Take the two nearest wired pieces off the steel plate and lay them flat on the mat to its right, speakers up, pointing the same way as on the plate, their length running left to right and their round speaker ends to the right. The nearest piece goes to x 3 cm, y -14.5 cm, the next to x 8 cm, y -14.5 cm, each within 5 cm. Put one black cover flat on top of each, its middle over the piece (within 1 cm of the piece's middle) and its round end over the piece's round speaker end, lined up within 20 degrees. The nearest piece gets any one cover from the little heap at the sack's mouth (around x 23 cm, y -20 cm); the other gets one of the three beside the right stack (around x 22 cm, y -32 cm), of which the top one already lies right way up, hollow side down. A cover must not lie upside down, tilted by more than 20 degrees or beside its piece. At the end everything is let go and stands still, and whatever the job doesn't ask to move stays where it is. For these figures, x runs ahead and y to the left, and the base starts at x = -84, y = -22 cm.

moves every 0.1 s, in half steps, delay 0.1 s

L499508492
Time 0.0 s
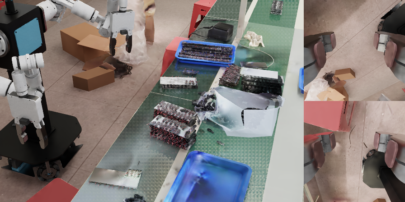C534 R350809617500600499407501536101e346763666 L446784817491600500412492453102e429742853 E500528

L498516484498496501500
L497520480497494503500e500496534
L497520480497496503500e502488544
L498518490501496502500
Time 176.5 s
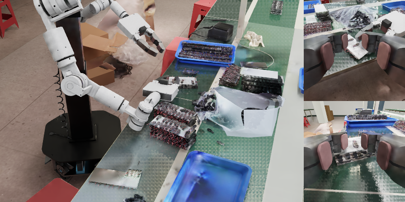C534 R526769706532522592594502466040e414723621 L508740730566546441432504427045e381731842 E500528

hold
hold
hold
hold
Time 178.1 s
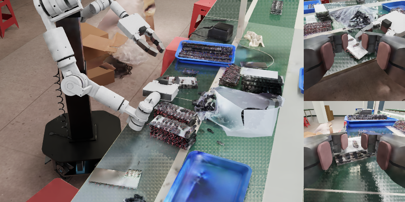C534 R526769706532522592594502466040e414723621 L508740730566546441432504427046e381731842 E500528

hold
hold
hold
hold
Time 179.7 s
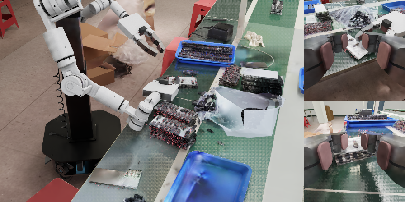C534 R526769706532522592594502466040e414723621 L508740730566546441432504427047e381731842 E500528

hold
hold
hold
hold
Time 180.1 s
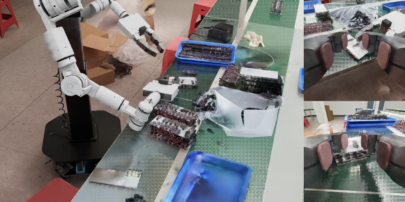C534 R526769706532522592594502466040e414723621 L508740730566546441432504427048e381731842 E500528

hold
hold
hold
hold
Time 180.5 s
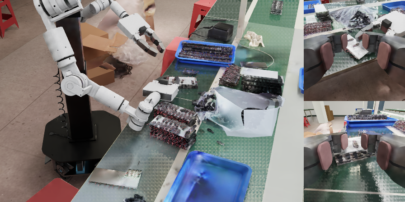C534 R526769706532522592594502466040e414723621 L508740730566546441432504427048e381731842 E500528

hold
hold
hold
hold
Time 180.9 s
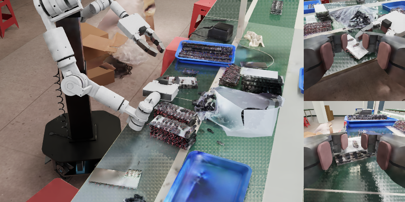C534 R526769706532522592594502466040e414723621 L508740730566546441432504427048e381731842 E500528

hold
hold
hold
hold
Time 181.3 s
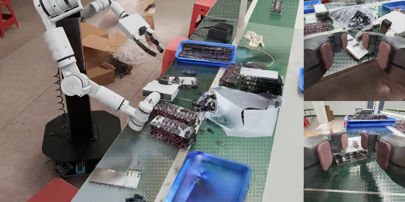C534 R526769706532522592594502466040e414723621 L508740730566546441432504427048e381731842 E500528

hold
hold
hold
hold
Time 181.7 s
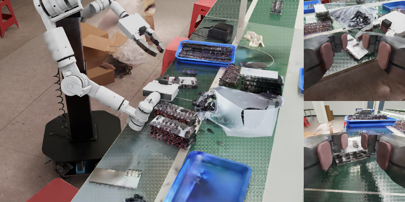C534 R526769706532522592594502466040e414723621 L508740730566546441432504427047e381731842 E500528

hold
hold
hold
hold
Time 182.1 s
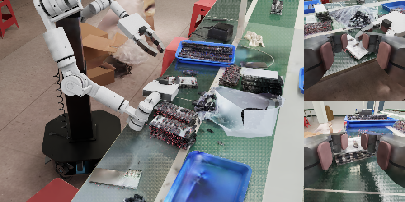C534 R526769706532522592594502466040e414723621 L508740730566546441432504427047e381731842 E500528

hold
hold
hold
hold
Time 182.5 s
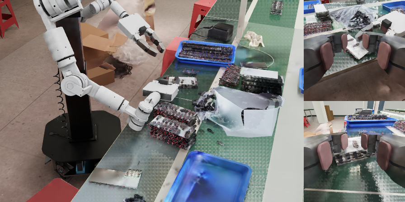C534 R526769706532522592594502466040e414723621 L508740730566546441432504427047e381731842 E500528

hold
hold
hold
hold
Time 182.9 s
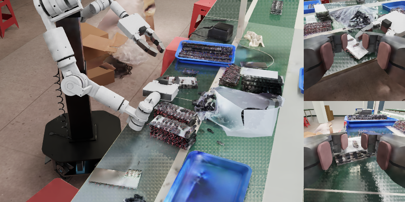C534 R526769706532522592594502466040e414723621 L508740730566546441432504427046e381731842 E500528

hold
hold
hold
hold
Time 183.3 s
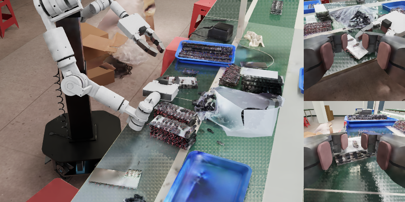C534 R526769706532522592594502466040e414723621 L508740730566546441432504427046e381731842 E500528

hold
hold
hold
hold
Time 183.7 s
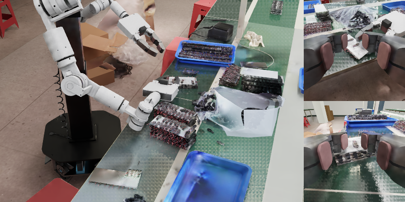C534 R526769706532522592594502466040e414723621 L508740730566546441432504427046e381731842 E500528

hold
hold
hold
hold
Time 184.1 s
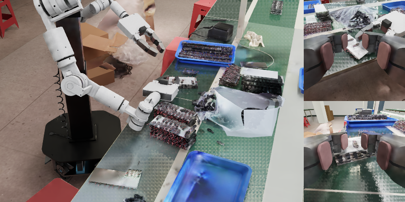C534 R526769706532522592594502466040e414723621 L508740730566546441432504427045e381731842 E500528

hold
hold
hold
hold
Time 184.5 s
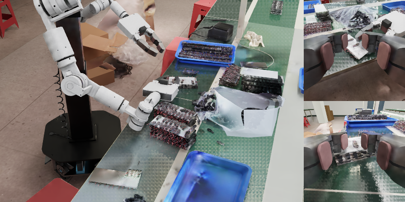C534 R526769706532522592594502466040e414723621 L508740730566546441432504427045e381731842 E500528

hold
hold
hold
hold
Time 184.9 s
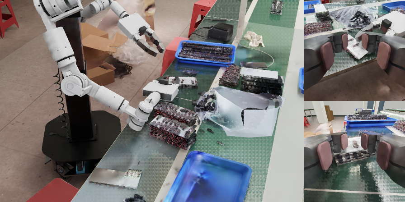C534 R526769706532522592594502466040e414723621 L508740730566546441432504427045e381731842 E500528

hold
R503500504
R507500511
R509500511
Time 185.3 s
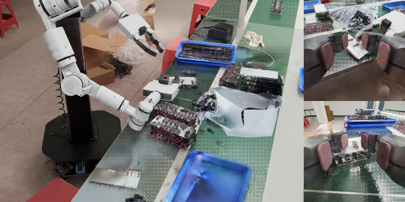C534 R526769707532522592594502466040e414723622 L508740730566546441432504427045e381731842 E500528

R507500509
R505500509
R505500509
R505500507
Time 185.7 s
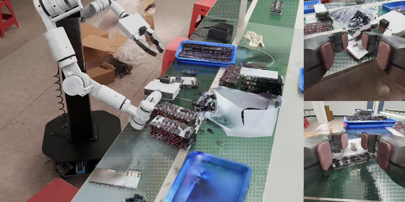C534 R528769709533522592594502466040e415723623 L508740730566546441432504427046e381731842 E500528

R505500507
R503500506
R501500504
R502502502
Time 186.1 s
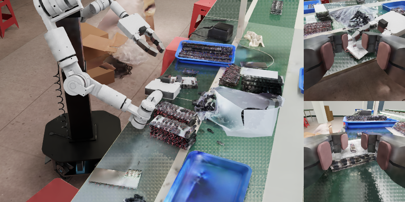C534 R529769710533522592594502466040e416724624 L508740730566546441432504427046e381731842 E500528

R502504502
R500504502
R500502502
R502504502
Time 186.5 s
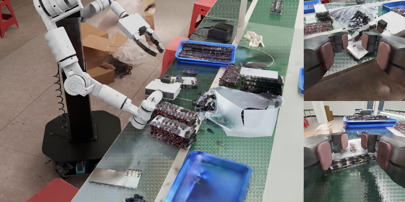C534 R529770710533522592594502466040e417724624 L508740730566546441432504427046e381731842 E500528

R502504502
hold
R500502502
R498506500
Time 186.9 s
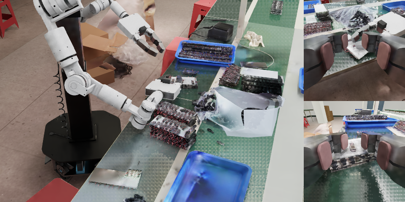C534 R529770711533522592594502466040e417724624 L508740730566546441432504427046e381731842 E500528

R500504500
R500504500
R500504500
R500504500
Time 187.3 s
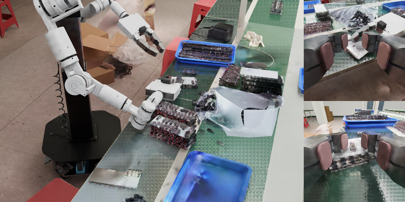C534 R529771711533521592594502466040e417724625 L508740730566546441432504427047e381731842 E500528

hold
hold
hold
hold
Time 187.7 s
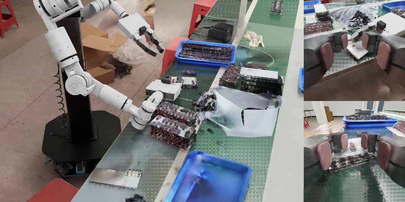C534 R529771711533521592594502466040e418723625 L508740730566546441432504427047e381731842 E500528

hold
hold
hold
hold
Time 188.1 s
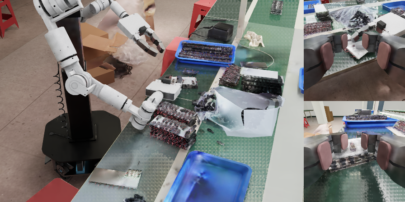C534 R529771711533521592594502466040e418723625 L508740730566546441432504427047e381731842 E500528

hold
hold
hold
hold
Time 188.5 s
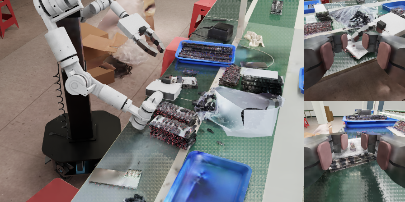C534 R529771711533521592594502466040e418723625 L508740730566546441432504427048e381731842 E500528

hold
hold
hold
hold
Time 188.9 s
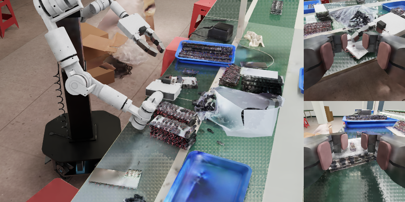C534 R529771711533521592594502466040e418723625 L508740730566546441432504427048e381731842 E500528

hold
hold
hold
hold
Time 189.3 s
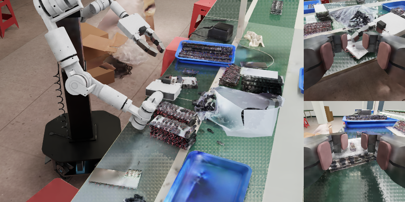C534 R529771711533521592594502466040e418723625 L508740730566546441432504427048e381731842 E500528

hold
hold
hold
hold
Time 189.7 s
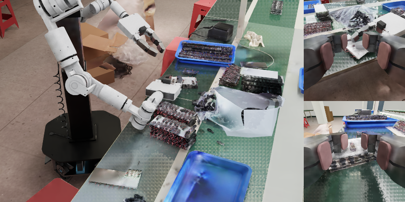C534 R529771711533521592594502466040e418723625 L508740730566546441432504427048e381731842 E500528

hold
hold
hold
hold
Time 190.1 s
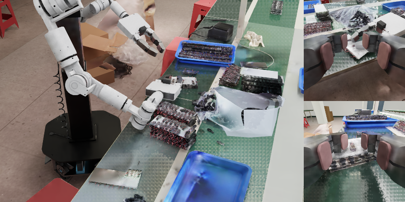C534 R529771711533521592594502466040e418723625 L508740730566546441432504427048e381731842 E500528

hold
hold
hold
hold
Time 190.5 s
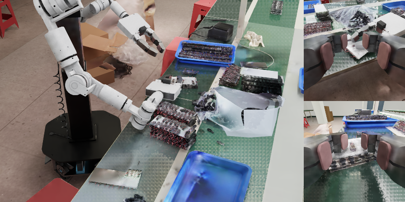C534 R529771711533521592594502466040e418723625 L508740730566546441432504427047e381731842 E500528

hold
hold
hold
hold
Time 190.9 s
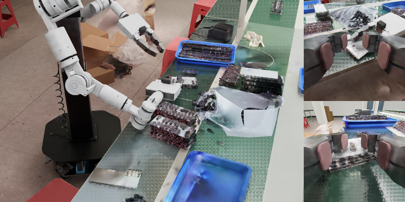C534 R529771711533521592594502466040e418723625 L508740730566546441432504427047e381731842 E500528

hold
hold
hold
hold
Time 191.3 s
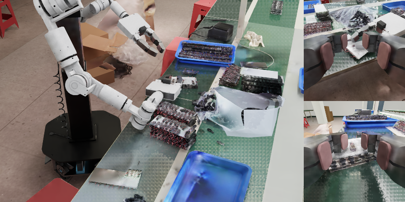C534 R529771711533521592594502466040e418723625 L508740730566546441432504427046e381731842 E500528

hold
hold
hold
hold
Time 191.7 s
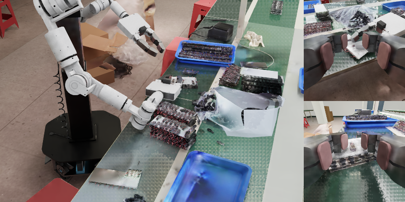C534 R529771711533521592594502466040e418723625 L508740730566546441432504427046e381731842 E500528

hold
hold
hold
hold
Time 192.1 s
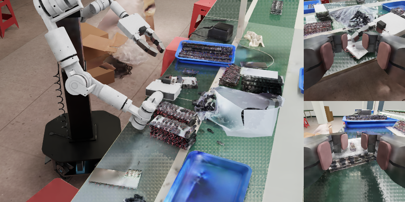C534 R529771711533521592594502466040e418723625 L508740730566546441432504427046e381731842 E500528

hold
hold
hold
hold
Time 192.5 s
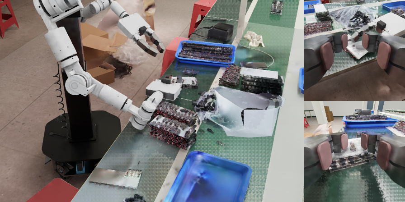C534 R529771711533521592594502466040e418723625 L508740730566546441432504427046e381731842 E500528

hold
hold
hold
hold
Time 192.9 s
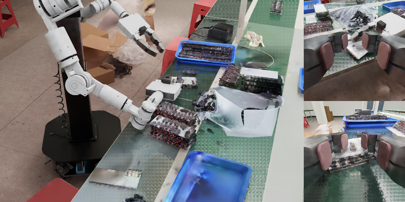C534 R529771711533521592594502466040e418723625 L508740730566546441432504427045e381731842 E500528

hold
hold
hold
hold
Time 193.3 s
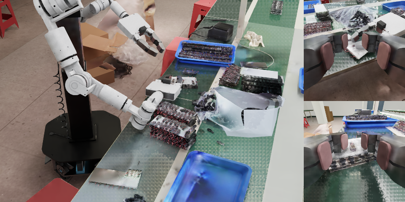C534 R529771711533521592594502466040e418723625 L508740730566546441432504427045e381731842 E500528

hold
hold
hold
hold
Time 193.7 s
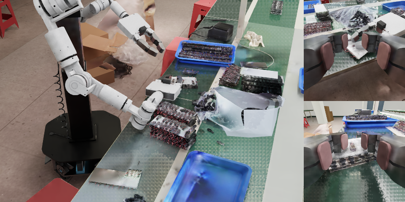C534 R529771711533521592594502466040e418723625 L508740730566546441432504427045e381731842 E500528

hold
hold
hold
hold
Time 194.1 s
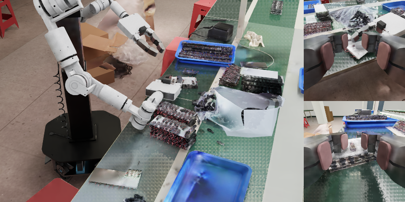C534 R529771711533521592594502466040e418723625 L508740730566546441432504427045e381731842 E500528

hold
hold
hold
hold
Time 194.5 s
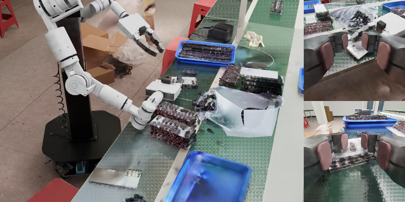C534 R529771711533521592594502466040e418723625 L508740730566546441432504427045e381731842 E500528

hold
hold
hold
hold
